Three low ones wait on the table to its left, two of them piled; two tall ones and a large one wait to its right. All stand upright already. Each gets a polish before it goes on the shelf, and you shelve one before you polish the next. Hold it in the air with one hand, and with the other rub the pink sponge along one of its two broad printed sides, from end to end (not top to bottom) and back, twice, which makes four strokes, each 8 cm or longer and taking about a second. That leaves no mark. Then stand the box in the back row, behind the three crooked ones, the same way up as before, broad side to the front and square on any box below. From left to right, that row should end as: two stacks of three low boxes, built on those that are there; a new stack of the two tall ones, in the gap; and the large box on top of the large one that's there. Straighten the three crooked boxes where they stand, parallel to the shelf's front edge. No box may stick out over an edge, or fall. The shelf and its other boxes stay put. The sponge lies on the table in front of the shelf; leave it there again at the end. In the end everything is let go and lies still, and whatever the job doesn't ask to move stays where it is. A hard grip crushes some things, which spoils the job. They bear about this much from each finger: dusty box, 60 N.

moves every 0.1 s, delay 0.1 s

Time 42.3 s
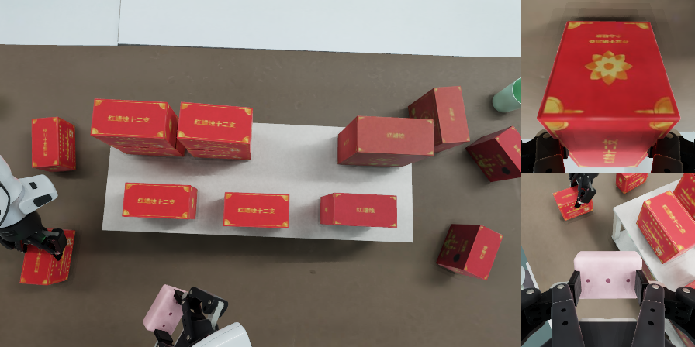C582 R468633219446578531549500587054e598578129 L383699229501580440599493492058e400585168

L546421490489513475490
L552425489489514473490
L556431489489514473490
L558435490490514473490
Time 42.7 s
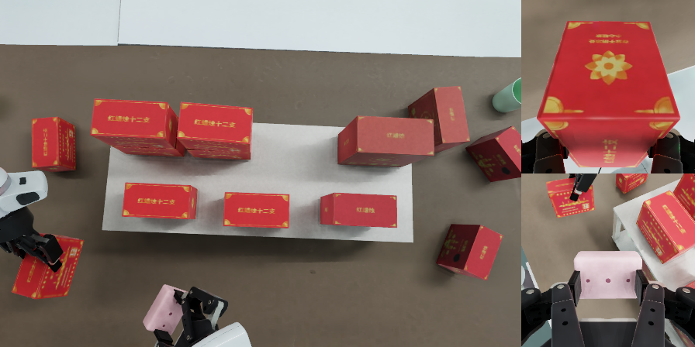C582 R468633219446578531549500587054e597578129 L399677226514571431592465482058e400584165

R500502503 L560438493491514473490
R499504506 L561440496492513473490
R497509513 L562445502493513474490
R495514520 L561451507494513475490
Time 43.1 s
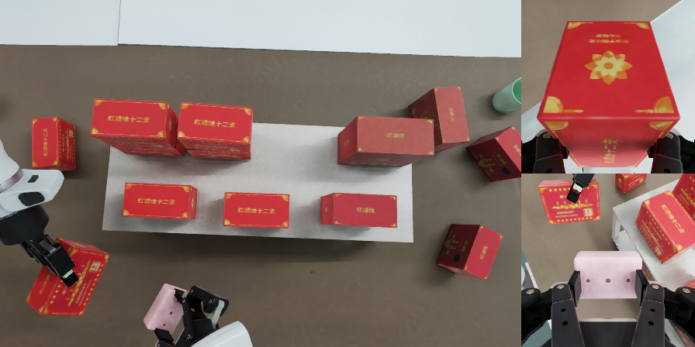C582 R468633220446578531550500587054e597578130 L419659223524561425576440475058e402585166

R492519526 L555461511495512478490
R489520531 L550469513495511480490
R487519531 L540478512495508485490
R487518530 L532483510496507490490
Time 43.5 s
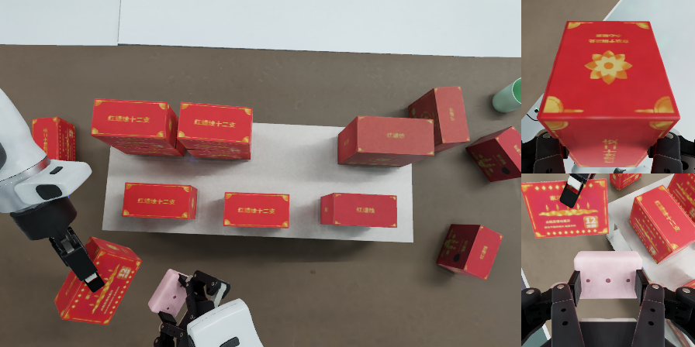C582 R468639226447579531551501586054e595578134 L436649225529554421559425470058e405587170

R488514526502497500490 L522488507497505494490
R490511522502497500490 L517491503497504496490
R492507516502498501490 L512493501497503498490
R493504513502498501490 L510495499497502499490
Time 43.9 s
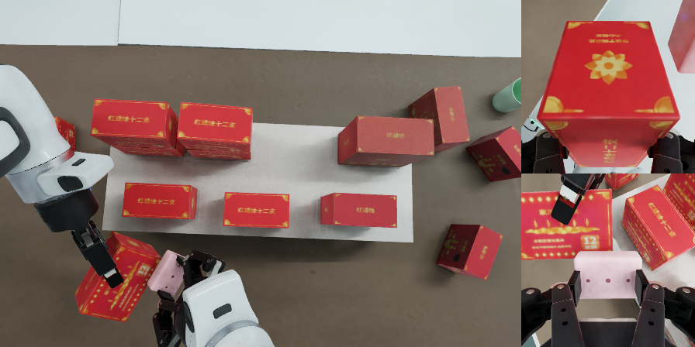C582 R466643232447579530551501586054e591579139 L443647227529552420554422469058e406588173

R495503509502498501490 L506495500497501500490
R496502507502498500490 L504495500
R496501506502498500490 L502495501
R496501506502498500490 L501495501
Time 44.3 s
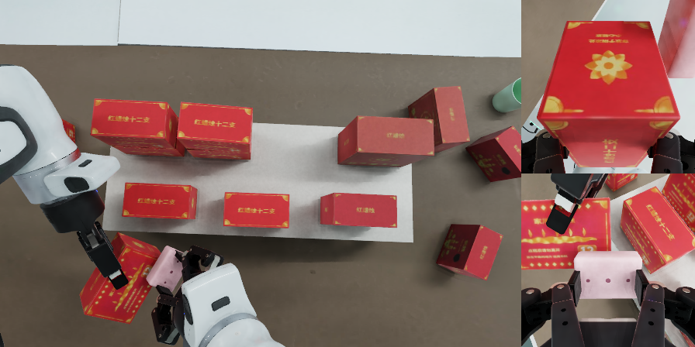C582 R466643233447579531551501586054e591579140 L444647226529552420553422469058e407588173

R496502506 L501495501
R496502506 L501495501
R496502505 L501496501
R497502504 L500497502
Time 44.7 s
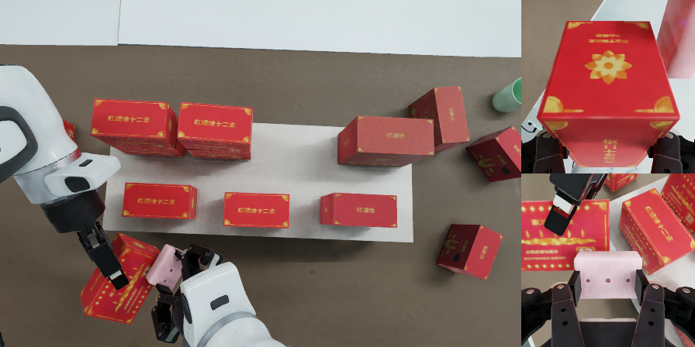C582 R465643234447579531550500586054e590579141 L445647226529551419554421470058e407589173

R497501501 L499498502
R498500499 L499499501
R499499497
R499498497
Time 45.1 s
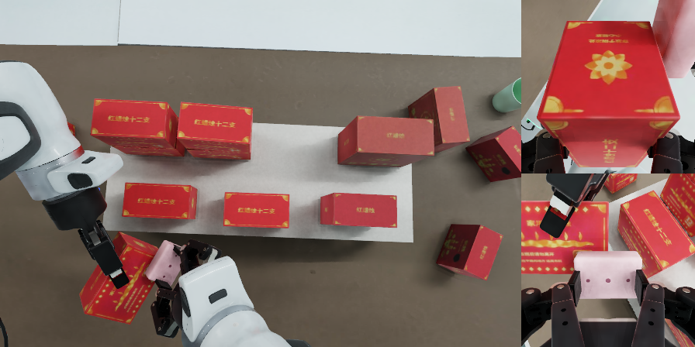C582 R465644235447579531550500587054e590580142 L445646227528550418554421471058e407589174

R500499498
hold
hold
hold
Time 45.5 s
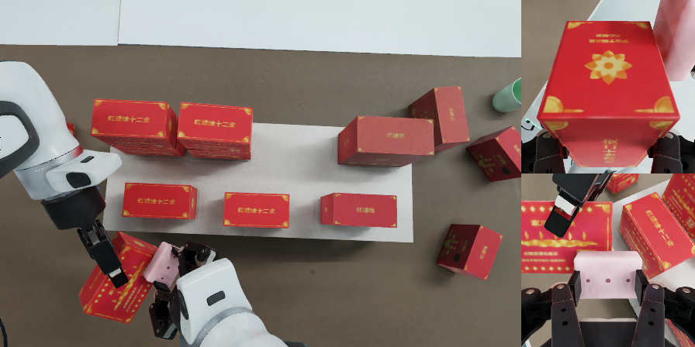C582 R464643235446579531549500587054e590580142 L445646227529550418554421471058e407589175

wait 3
R497507502
R493515504
R491515500
R490513496
R484509481
R479506467
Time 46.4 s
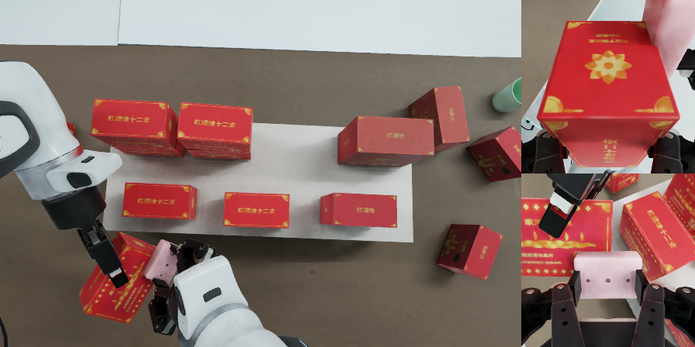C582 R463646235447578532549498587054e589580143 L445646227529550418554421471058e407589175

R472506452
R468507442
R469508439 L502499498
R470509439 L503499498
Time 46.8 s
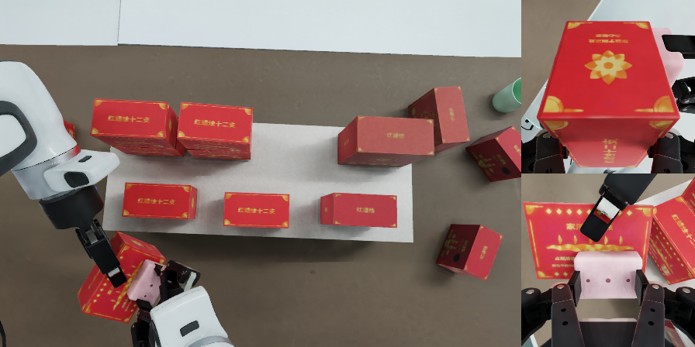C582 R455645223447578532549498587054e588580142 L444646227529550418554421472058e407589175

R477510451 L503499499
R483511462 L503499498
R494511482 L503499499
R502511497 L502499499
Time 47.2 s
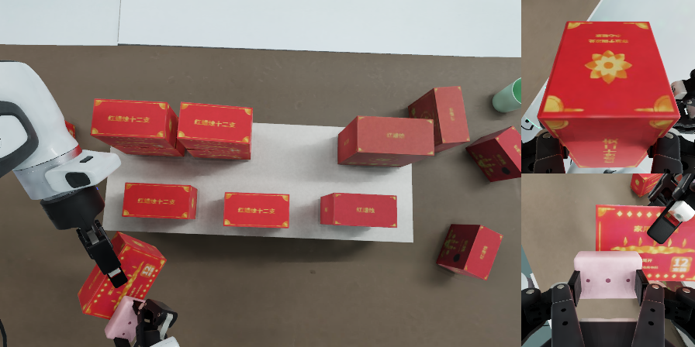C582 R449645212446578532549498587054e588580140 L445646226529550418554421471058e407589175

R511510515
R518509528
R526509543 L499499499
R532508553 L498498498
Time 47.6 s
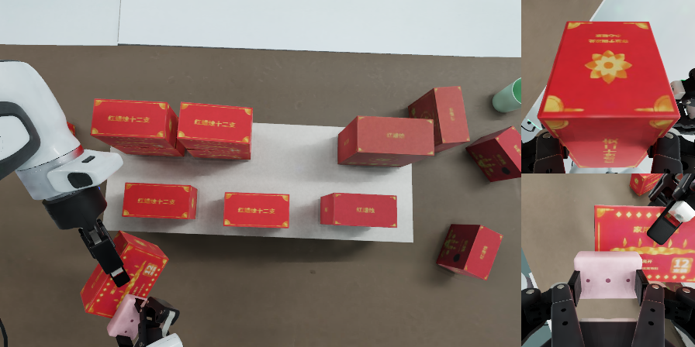C582 R451645216446578531549498587054e588580141 L445647227529551419554422470058e407589174

R534508557 L498497496
R534508557 L497497495
R527509545 L497496494
R520509534 L497496494
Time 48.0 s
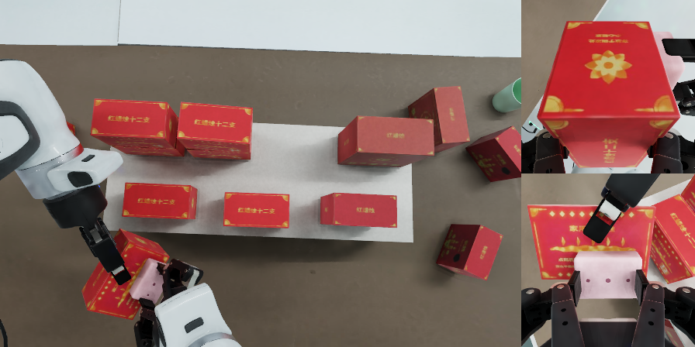C582 R461645231447578532549498587054e589580142 L445647227529551419554422470058e407589174

R507509514 L498497496
R498509500 L498499499
R488509483497499501490
R481509470497500501490 L499502501
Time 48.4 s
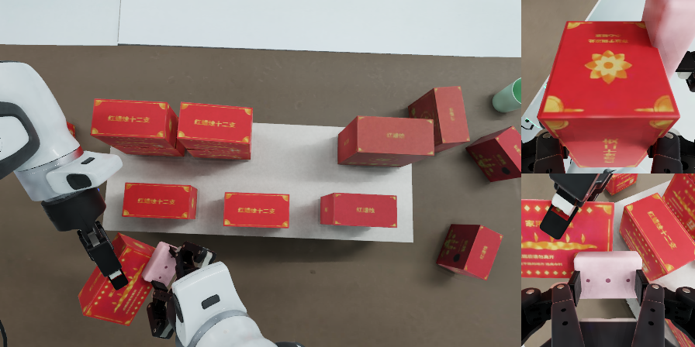C582 R463645234447578533550497587054e589580143 L445646226528549418554421471058e407589174

R473509454497500501490 L500502502
R467510442497500500490 L502503504
R466510437497500500490 L503502504
R467511437497500501490 L504502505503500499490
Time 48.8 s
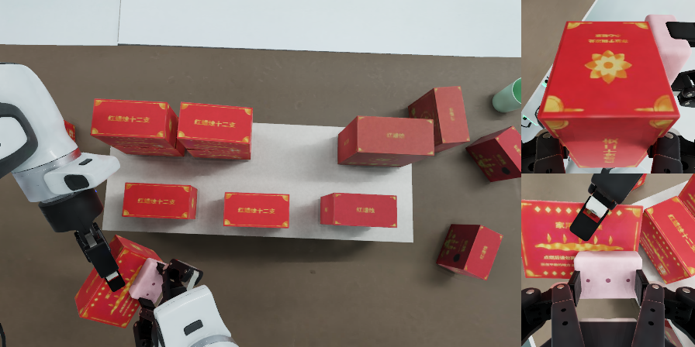C582 R456644224447578533550497587054e588580141 L443646225528548417554421472058e407589174

R474512448497500501490 L505502505
R481512460497500500490 L505502504
R491512480 L505502505
R499511495 L505502505
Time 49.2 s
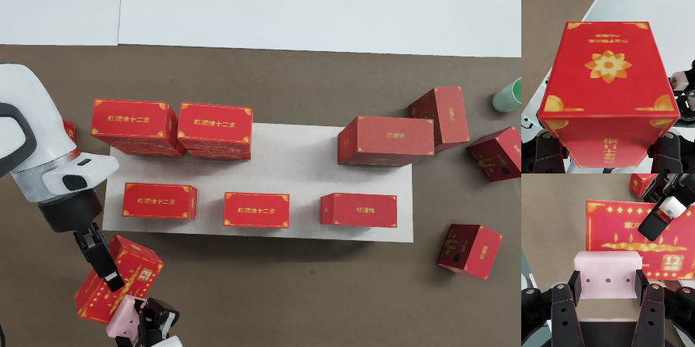C582 R449644212446578532549498587054e588580140 L444645225528549417553420471058e407589174

R510511514 L505503505
R517511527 L504503504
R524510541 L502502503
R529508552
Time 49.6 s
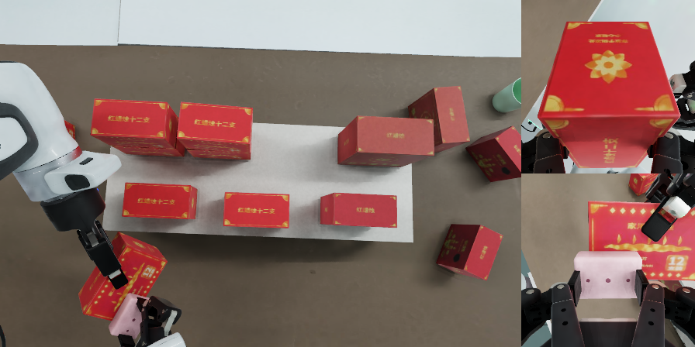C582 R452645216446578532549498587054e588580140 L445647227529551419553421469058e407589174

R531507556 L499498498
R531507555 L498498497
R524508543 L498498497
R516508532 L498498497
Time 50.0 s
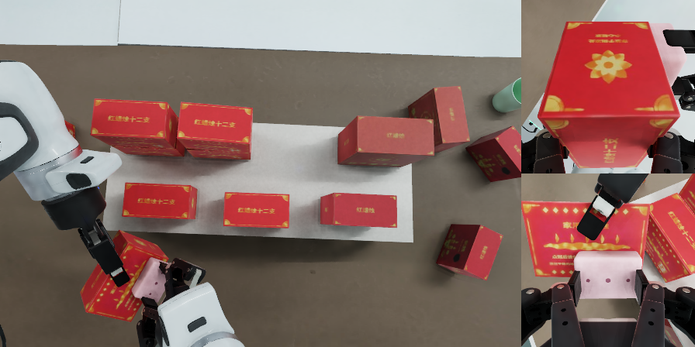C582 R461645231447578533549497587054e589580142 L445647227529552419554422469058e407589174

R513499514497500501490 L499498498
R512490500497500501490
R515480487497500501490 L497494505
R520471476 L493488509500499500490
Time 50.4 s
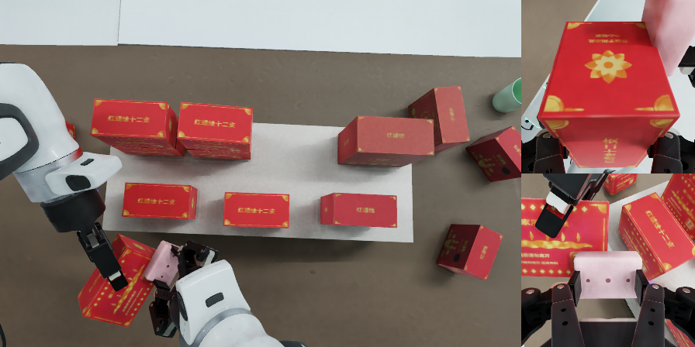C582 R464644235446578533550498587054e590579141 L445645225528549418553420471058e407589174

R519466463 L490476517500489503490
R516466452 L488468525499479506490
R511475451 L488465533498471508490
R506485454497501500490 L490465535497467510490
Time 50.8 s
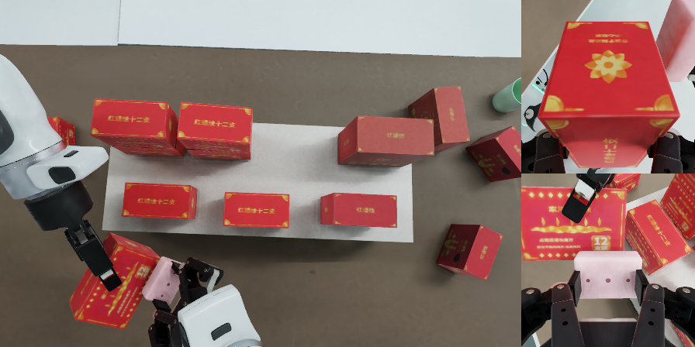C582 R466633226446577533549497587054e594578135 L444635229538547421559421481058e405588173

R505495468497501500490 L497468537496465511490
R505502481496501500490 L504471538496464512490
R506505490496502500490 L512477542496464513490
R506505492496502500490 L518480544495463514490
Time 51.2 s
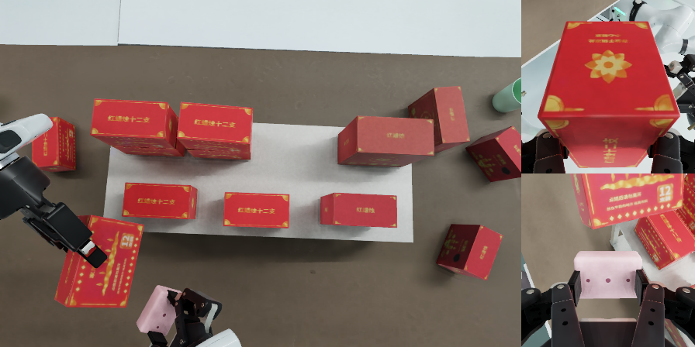C582 R466631220446578532548497588054e597578130 L445624238558548434569428509058e402587171

R505504493496502500490 L522484545494463515490
R505503493496502500490 L524486546494463515490
R504502494497501500490 L527489546493463515490
R504501495 L529491545493464515490
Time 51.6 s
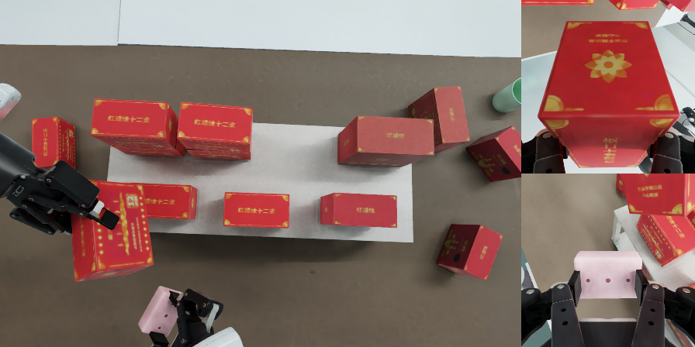C582 R467632219446579531549499587054e597578129 L453617250570553453571441539058e401585168

R504500497 L531493544492464515490
R503499498 L532494544492464515490
R502499500 L533495544491464515490
L532496544490465516490
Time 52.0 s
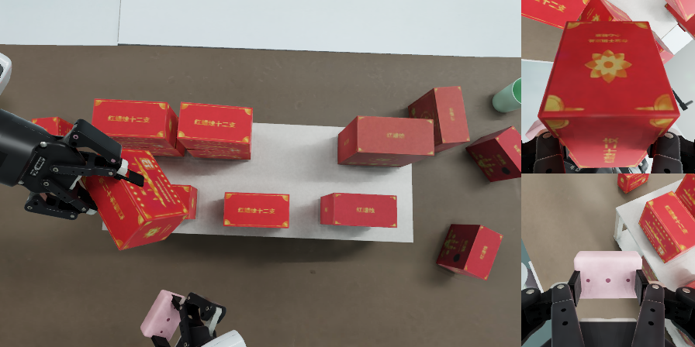C582 R468631217446579530549500587054e598578129 L464613261575560471560457567058e403584165

L530498545490466517490
L528500548490466519490
L527502551490467520490
L527505556490467521490
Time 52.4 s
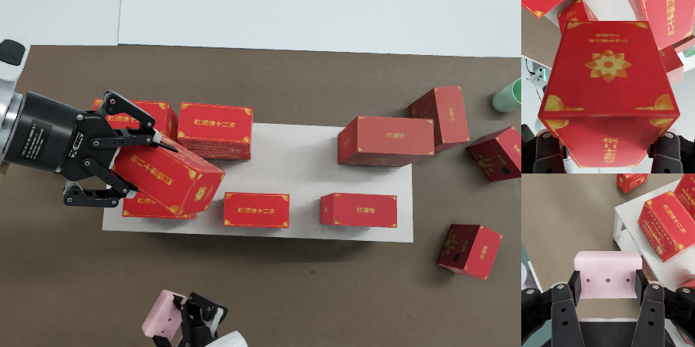C582 R468631218447579531550500587054e598578128 L476610269572567485540477589058e406585165

L526512560490469521490
L526518565490470520490
L521524562494476517490
L515528558497482513490
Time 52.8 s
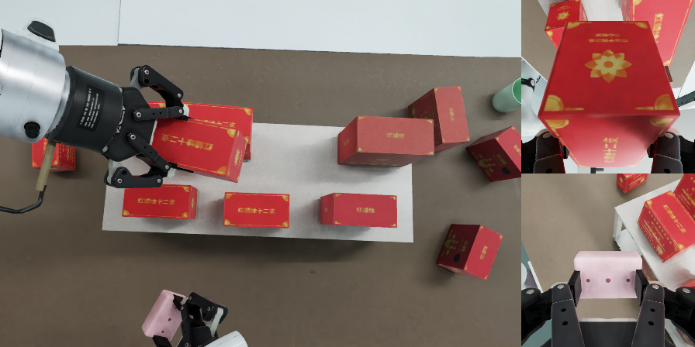C582 R468631218447579531549500587054e598578128 L485612278563577491516498599058e411588172

L507527549501488510490
L500524541504492507490
L495519534506494506490
L492516529506495505490
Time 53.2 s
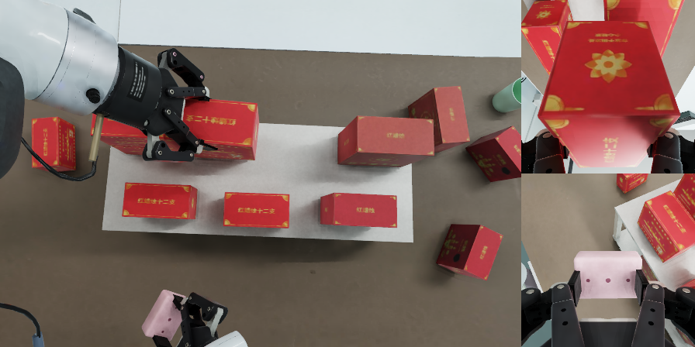C582 R468631218447579531549500587054e598578128 L489619285560580492509503600058e415593179

L492511525506496505490
L492509523506496505490
L492508523506496505490
L492508522506496505490
L492508522506496505490
L492508522506496505490
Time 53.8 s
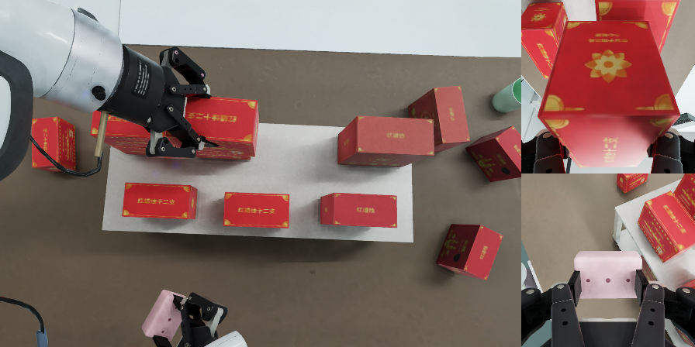C582 R468631218447579531549500587054e598578128 L488620287559580494508502600058e416594180

L495507518505497503490
L498504512503498502490
L499502507
L500500503
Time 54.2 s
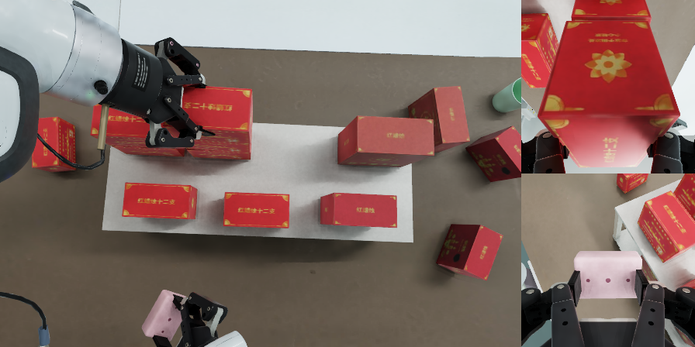C582 R468632218447579531549500587054e598578128 L487622291557582498506498600058e416594181

hold
hold
hold
hold
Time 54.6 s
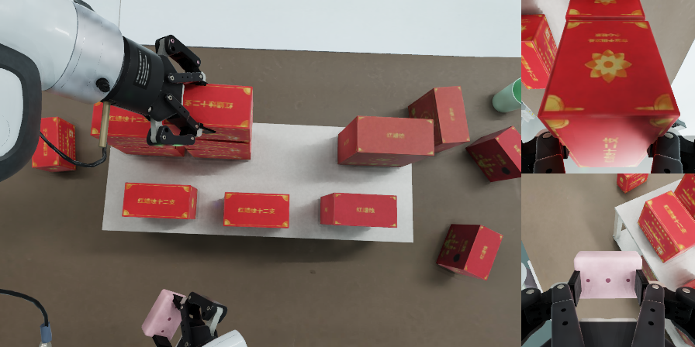C582 R468631218446579530549500587054e598578128 L487621292557582499505498600058e416595181

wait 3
L499503499
L499505499
L499506499
L499507499
L499505499500500500531
L499504498500500500531
L499502498500500500531
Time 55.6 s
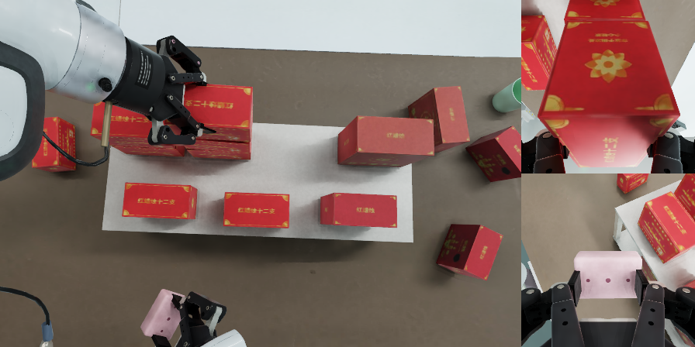C582 R468631218446579530549500587054e598578128 L487622292557582499505498600064e416595181

L499501498500501500524
L497493498500501500511
L495484497
L488470495
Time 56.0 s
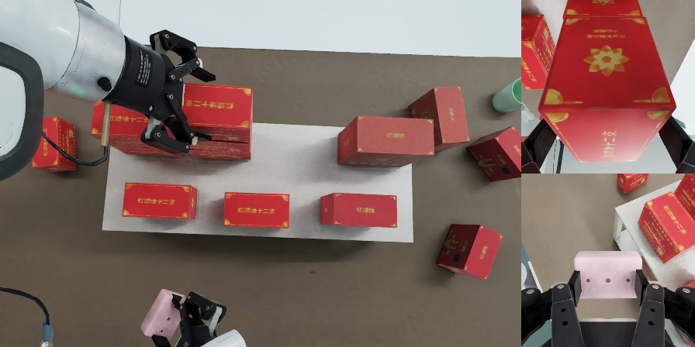C582 R468631218446579530549500587054e598578128 L487620292557582500505497600088e416595182

L480460493
L470461490
L463467488
L454485481499504500500
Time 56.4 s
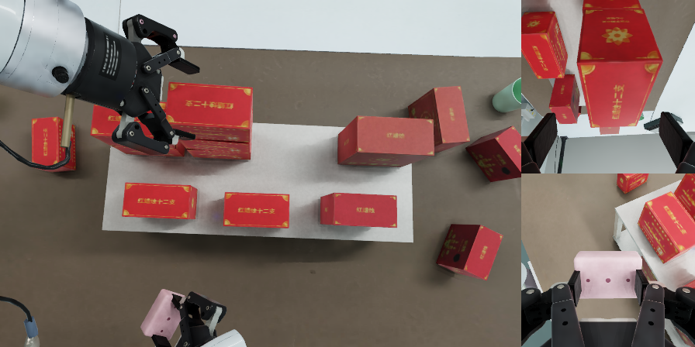C582 R468631218446579530549500587054e598578128 L480607290556583501505496600088e414595181

L448499472500507500500
L441518461504516502500
L435532450506523504500
L434546442508528506500
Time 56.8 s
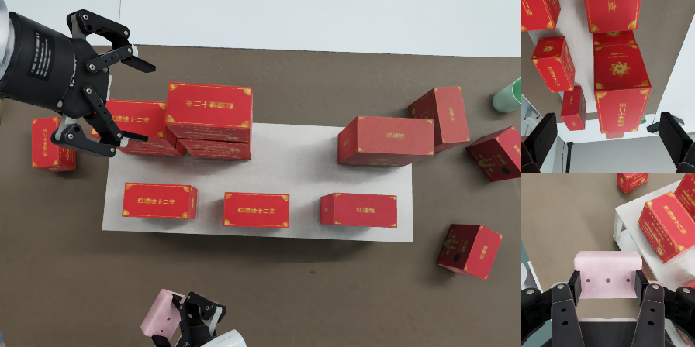C582 R468631218446579530549500587054e598578128 L464608287552585500514491599088e409591176

L436554439509530507500
L438560442510530508500
L440563447512529508500
L440565455513528509500
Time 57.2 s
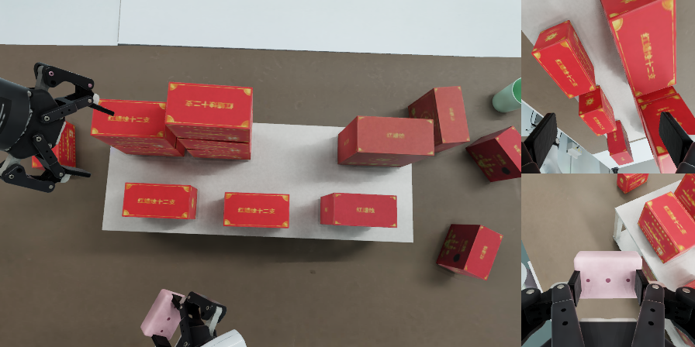C582 R468631218446579530549500587054e598578128 L444623276542591496543485589088e404584163

L440567461514528510500
L439567470515528511500
L439567478516527512500
L440566488517527513500
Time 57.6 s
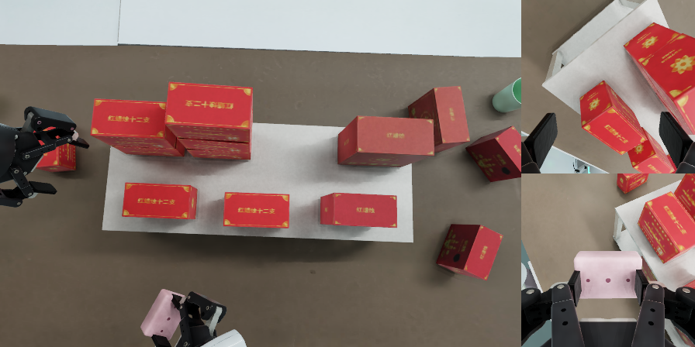C582 R468631218446579530549500587054e598578128 L424641273528596501566480572088e400581153

L441565496518526514500
L443563505518526515500
L445561511519526516500
L447559517520525517500
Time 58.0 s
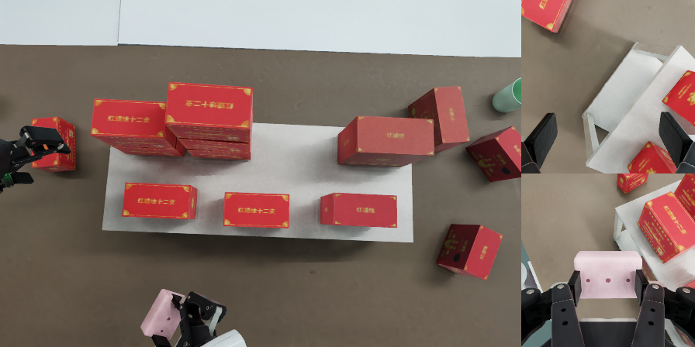C582 R468631218446579530549500587054e598578128 L406658280514598516585480549088e398580150

L448559522520525518500
L450561525520524519500
L450564527520523520500
L456563525517519518500
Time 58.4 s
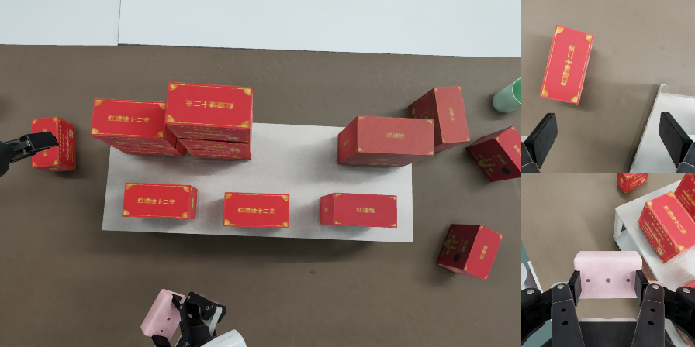C582 R468631218446579530549500587054e598578128 L390673291502592538596488525088e398581153

L460562521514516516500
L470554514508511511500
L477547509504507506500
L484538503501504502500
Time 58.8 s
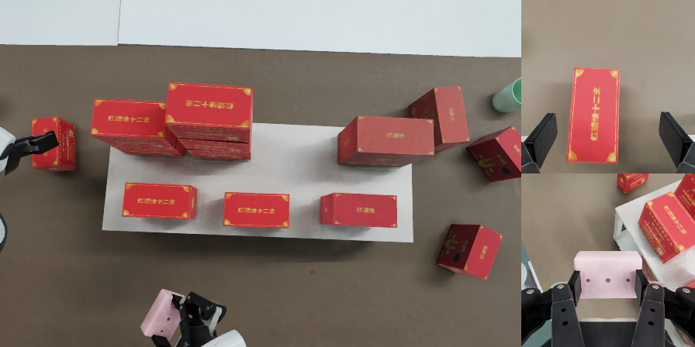C582 R468631218446579530549500587054e598578128 L380688299495587550599499511088e399584163

L489530500
L493524499
L495521498
L497517497
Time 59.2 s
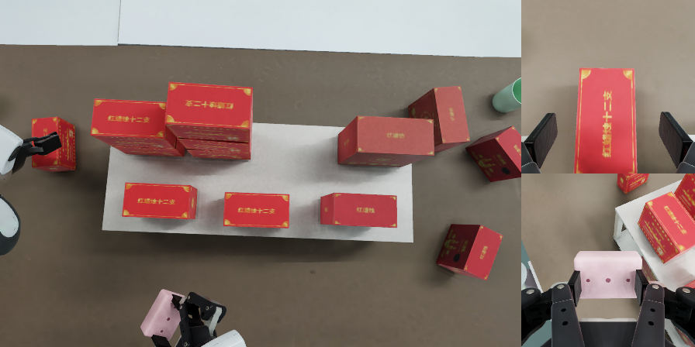C582 R468631218446579530549500587054e598578128 L377694300495586550599500510088e400586168

L497514497
L497511496
L497509496
L497509495
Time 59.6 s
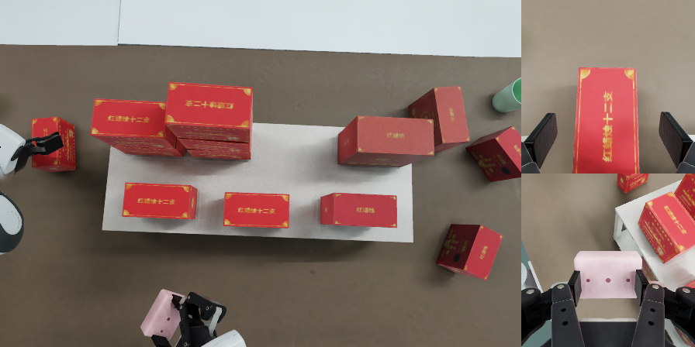C582 R468631218446579530549500587054e598578128 L377695300495586550599500510088e400586169

L498509495
L498509495
L499507496
L500504496
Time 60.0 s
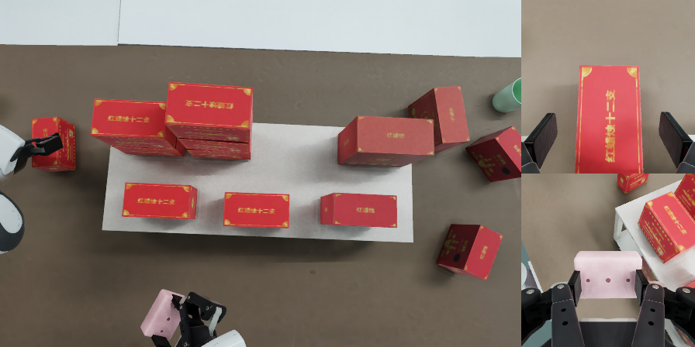C582 R468631218446579530549500587054e598578128 L376697300496587550600499509088e399587170

L501502497
L501500497
L501499497
L501498497
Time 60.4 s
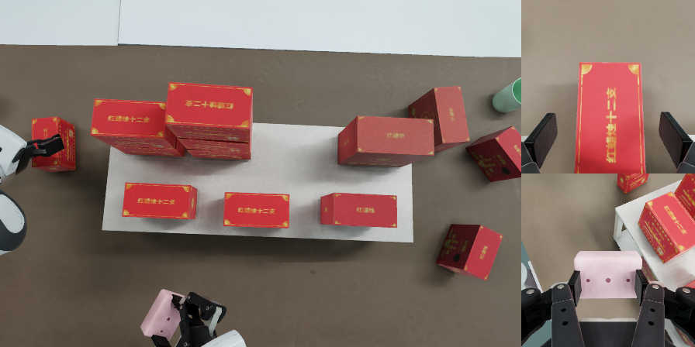C582 R468631218446579530549500587054e598578128 L376698300496587550600500509088e399587171

L501498498
L501498498
L501498498
L501498498
L501498498
L501497498
L501509498
L501521498
L501530499
L499536501
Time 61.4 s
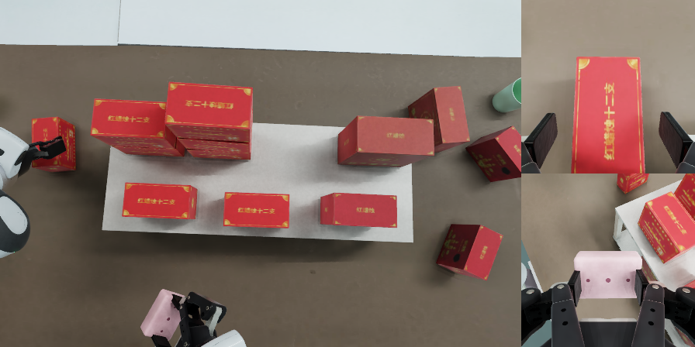C582 R468631218446579530549500587054e598578128 L377701298497586550600499509088e399587171

L497533505
L496528507
L496518508500500501489
L497510509500500501489
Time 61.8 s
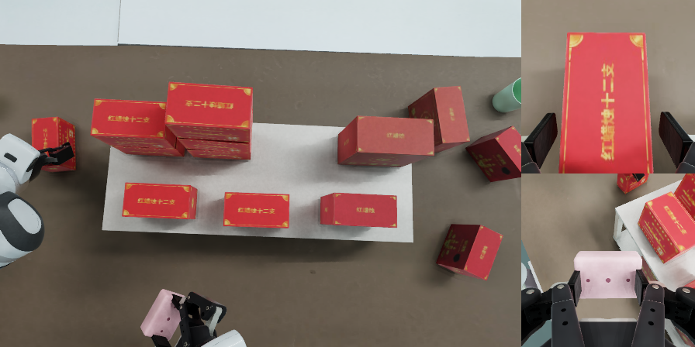C582 R468631218446579530549500587054e598578129 L377708297496587550600499509088e399589174

L497505509500500501460
L497503509500500501460
L497502509500500500460
L498502508500500500460
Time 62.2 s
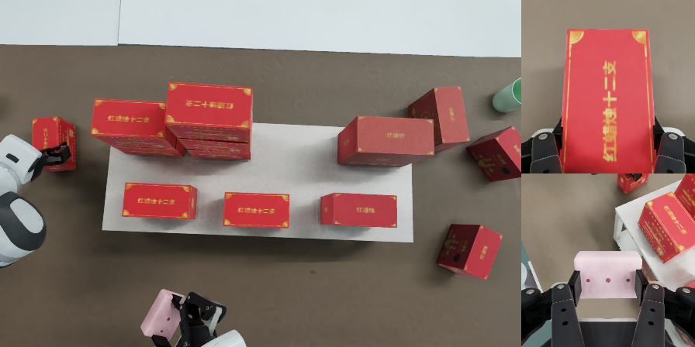C582 R468631218446579530549500587054e598578129 L377708297496586550600499509058e399589175

L498493507499500500460
L498484507499500500460
L502464501499503496460
L506444496499506491490
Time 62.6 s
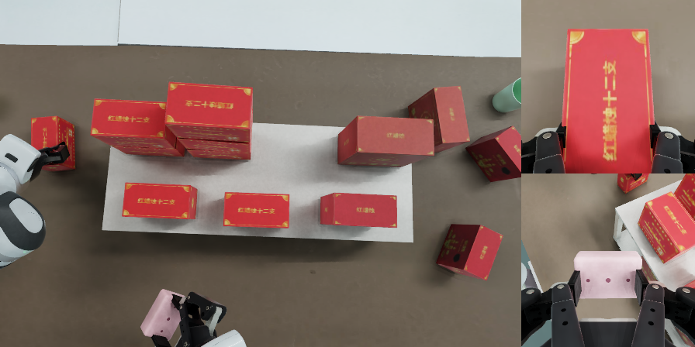C582 R468631218446579530549500587054e598578129 L377707297496586550600499509058e399588172

L515427480499511483490
L521417466499516476490
L529419450499518473490
L534425441499519472490
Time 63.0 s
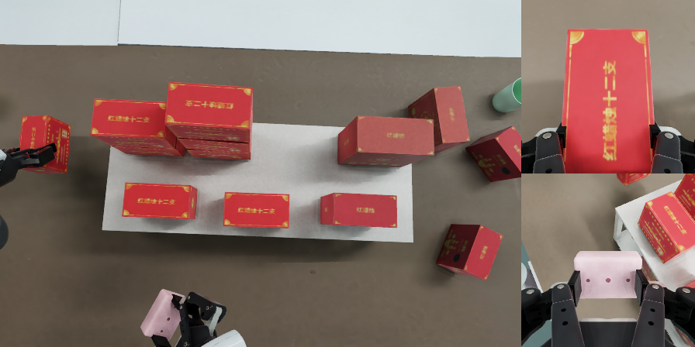C582 R468631218446579530549500587054e598578129 L382688290521586547598479496058e397583159

L538439432498517473490
L541450426498516474490
L543456425497515476490
L545457425497514477490
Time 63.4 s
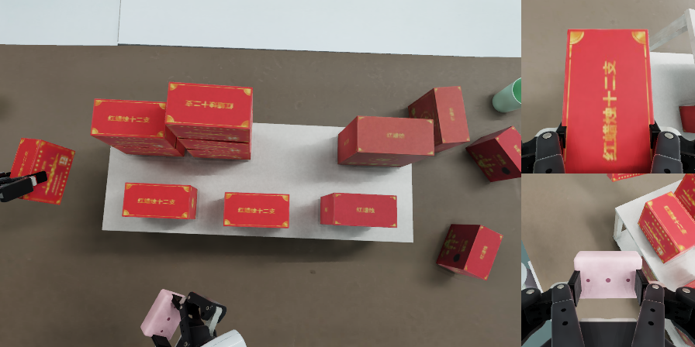C582 R468631218446579530549500587054e598578129 L394672270551577538586453480058e396579139

L548454429496513478490
L550451431496513479490
R500503503 L553447437495512480490
R499505506 L556445442494511481490
